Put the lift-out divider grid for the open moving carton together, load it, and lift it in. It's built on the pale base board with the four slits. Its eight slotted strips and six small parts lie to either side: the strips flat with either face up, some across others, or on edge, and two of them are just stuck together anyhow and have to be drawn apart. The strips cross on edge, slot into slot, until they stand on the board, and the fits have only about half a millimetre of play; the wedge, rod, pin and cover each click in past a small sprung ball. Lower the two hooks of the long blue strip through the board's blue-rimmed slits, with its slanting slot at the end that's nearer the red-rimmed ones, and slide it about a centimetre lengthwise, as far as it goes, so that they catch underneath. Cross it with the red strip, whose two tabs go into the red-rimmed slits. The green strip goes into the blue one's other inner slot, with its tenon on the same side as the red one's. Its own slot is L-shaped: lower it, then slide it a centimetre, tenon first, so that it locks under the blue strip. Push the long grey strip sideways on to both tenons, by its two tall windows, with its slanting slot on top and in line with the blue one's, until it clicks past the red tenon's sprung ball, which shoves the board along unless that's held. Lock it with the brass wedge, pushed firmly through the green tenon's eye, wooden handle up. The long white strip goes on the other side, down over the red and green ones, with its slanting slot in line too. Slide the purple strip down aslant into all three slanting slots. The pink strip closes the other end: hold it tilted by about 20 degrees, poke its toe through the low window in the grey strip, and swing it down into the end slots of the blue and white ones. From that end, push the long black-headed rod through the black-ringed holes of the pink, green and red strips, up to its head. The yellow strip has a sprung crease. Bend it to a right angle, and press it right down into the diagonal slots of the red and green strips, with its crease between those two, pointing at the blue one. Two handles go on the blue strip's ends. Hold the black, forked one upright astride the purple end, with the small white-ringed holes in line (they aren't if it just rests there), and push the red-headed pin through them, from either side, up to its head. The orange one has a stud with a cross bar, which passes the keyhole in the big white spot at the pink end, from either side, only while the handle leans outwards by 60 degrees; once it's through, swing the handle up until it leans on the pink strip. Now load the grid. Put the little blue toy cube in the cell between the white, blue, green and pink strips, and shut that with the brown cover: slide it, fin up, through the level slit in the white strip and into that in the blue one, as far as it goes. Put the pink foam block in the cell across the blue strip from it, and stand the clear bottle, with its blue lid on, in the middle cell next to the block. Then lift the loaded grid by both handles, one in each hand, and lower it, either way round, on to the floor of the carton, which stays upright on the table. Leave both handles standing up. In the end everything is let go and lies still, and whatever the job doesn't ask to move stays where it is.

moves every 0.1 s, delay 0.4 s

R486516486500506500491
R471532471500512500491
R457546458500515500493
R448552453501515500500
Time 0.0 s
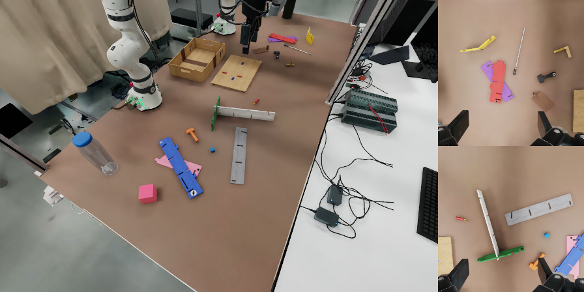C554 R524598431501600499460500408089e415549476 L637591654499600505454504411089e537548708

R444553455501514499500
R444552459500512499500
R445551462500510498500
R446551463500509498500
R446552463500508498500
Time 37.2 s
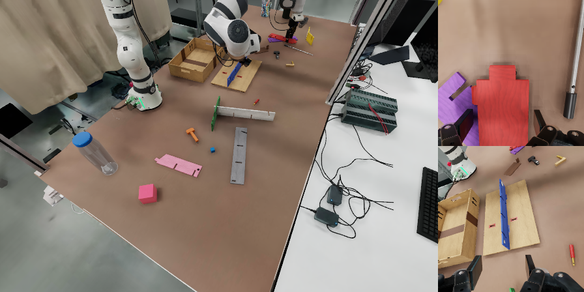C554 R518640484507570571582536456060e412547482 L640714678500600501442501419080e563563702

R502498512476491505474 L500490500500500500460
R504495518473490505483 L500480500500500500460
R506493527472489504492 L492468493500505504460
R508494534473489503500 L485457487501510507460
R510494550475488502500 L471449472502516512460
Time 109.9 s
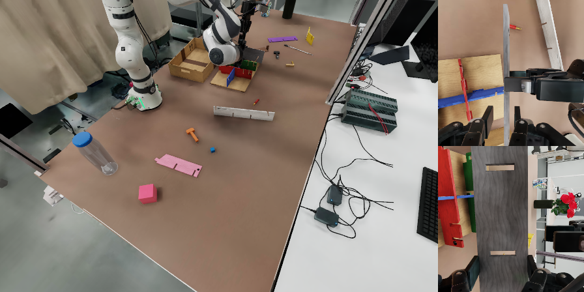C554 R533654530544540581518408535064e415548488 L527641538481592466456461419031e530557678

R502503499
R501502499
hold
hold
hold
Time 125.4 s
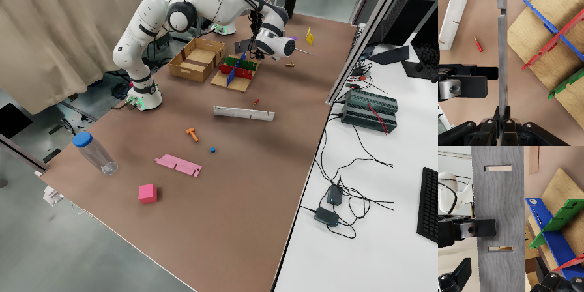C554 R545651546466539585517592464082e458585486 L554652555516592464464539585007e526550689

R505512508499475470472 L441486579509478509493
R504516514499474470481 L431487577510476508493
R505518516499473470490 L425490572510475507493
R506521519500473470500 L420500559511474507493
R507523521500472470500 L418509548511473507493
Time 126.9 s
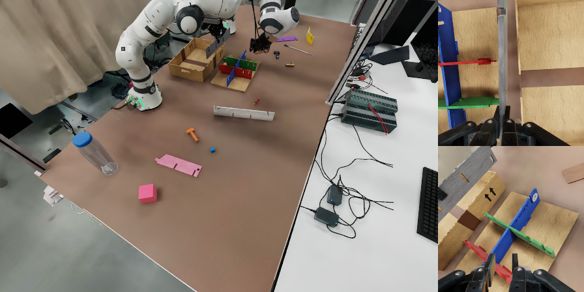C554 R546667556458576550591532527026e461592500 L491670586502600497410503544007e514548692

R503529523502464483500 L502522485
R503528521501464484500 L503522487498499498493
R503527519501464486500 L503523488498499498493
R502526517501465488500 L504524489498499498493
R502525514502476491500 L504525489498499497493
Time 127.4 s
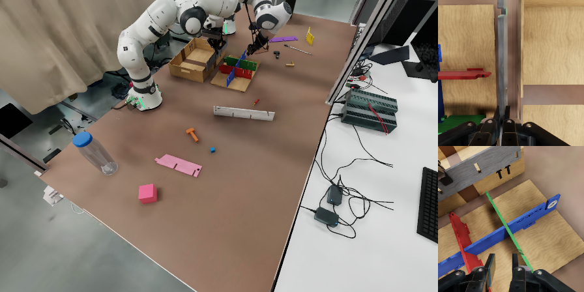C554 R543679567459586531572509569026e461597510 L490685579498600502408497540007e523557676

R501525510502486494500 L504526489498500497493
R500523506502493497500 L503526490498500497493
R497522503501497498500 L503526490
R498515502e501500497 L502519490e500512486
R499508502e502500495 L502513489e499509489
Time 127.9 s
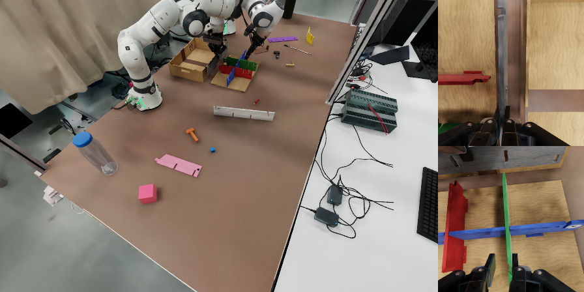C554 R541689574462591516542501591026e460602516 L490693578498600501408498539007e525561672

R499502502e503500493 L502507489e498507492
R501498501e503501491 L503503489498499498493e497505494
R501498501e504501490 L503502490498499498493e497504495
R501498501e504502490 L503503490498499497493e496504495
R501499501e504503491 L502503492e497504495
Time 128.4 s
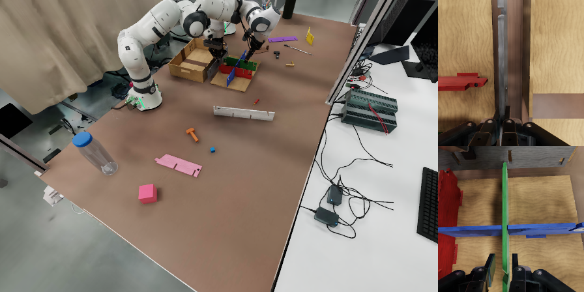C554 R540695574463592515539501592026e460603516 L490698579498600502408497540007e526563669

R498506502 L500503495
R498507503e503504495 L499502497e499502497
R498507502e503505495 Le500501499
R499504502e503506494 Le501500500
R500502501e504506494 Le501500501
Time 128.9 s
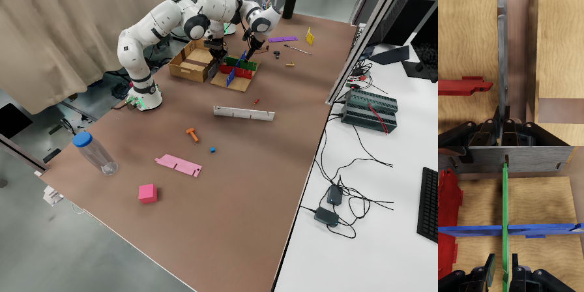C554 R541694574463591516539500592026e461602513 L491699576500600500408500539007e525564668

Re504507493 Le500499501
R501502500e504507494 Le500499501
R501503500e504508494 Le500499501
R501502500e504508494 Le500499501
R498508502
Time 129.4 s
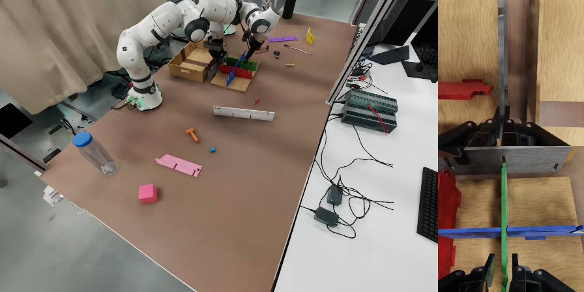C554 R540696575463592516539500592026e462603511 L491699576500600500408500539007e525565667

R498506502
R498505502
R499502501
hold
R500498499500499500474
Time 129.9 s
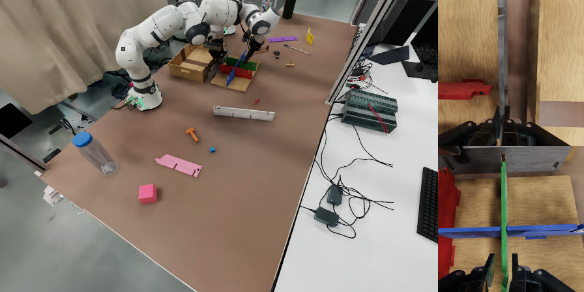C554 R540697575463591516540500592026e463604508 L491699575500600500408500539007e525565667

R500499499500499500474
R500499499500499500476
R499499499500500500485
R499499499500500500493
R499499499500500500493
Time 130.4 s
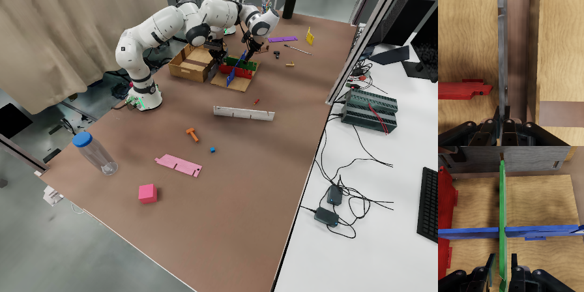C554 R540698575463591516540500592019e463605508 L491699575500600500408500539007e525565667

R499499499500500500493
hold
hold
hold
hold
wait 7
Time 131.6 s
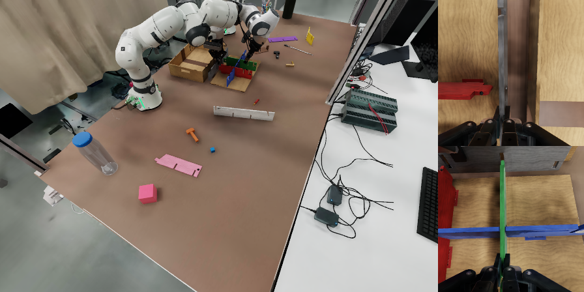C554 R540698575463591517540499592007e463604508 L491699575500600500408500539007e525565667

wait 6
Le487496502
Le472493504
Le458491505
L499499498
L498497499
hold
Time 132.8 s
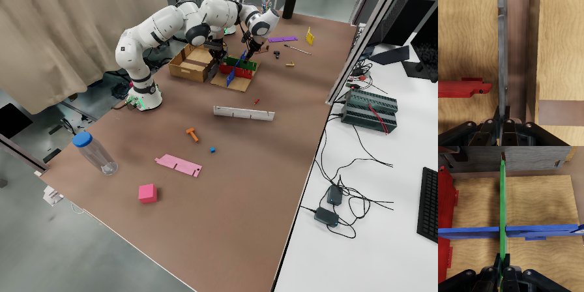C554 R539698575463591517540499592007e463604508 L491700576499600501407499538007e523564667

L503502500
L505504499
L502504499
L498503499
L496502499
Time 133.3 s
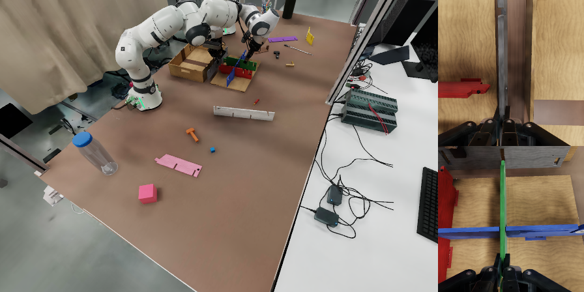C554 R539698575463591517540499592007e463604508 L490698576501600500408501539007e515562669

L495502499
L497502499
L499502499
L501502498
L501502498
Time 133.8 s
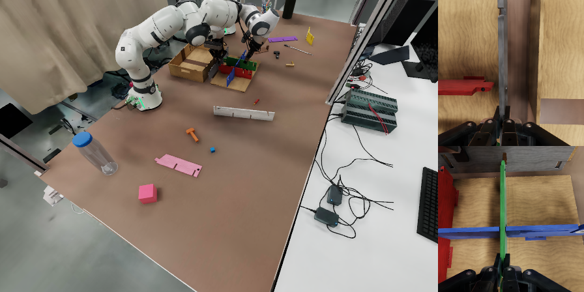C554 R539698575463591516540499592007e463604508 L492699576501600500408501539007e514562669

L500502498
L500501498
L500500498
L500499498
L500499498
hold
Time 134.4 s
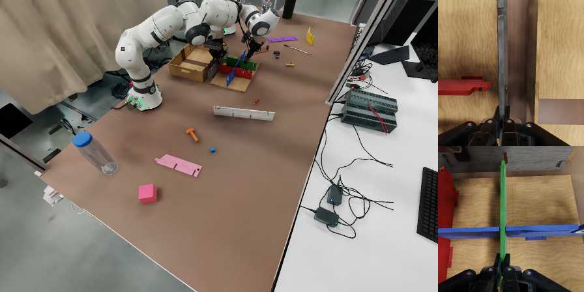C554 R539698575463591516540500592007e463604507 L491699576500600500408501539007e514562669

hold
hold
hold
hold
Re505512491
Re509522480
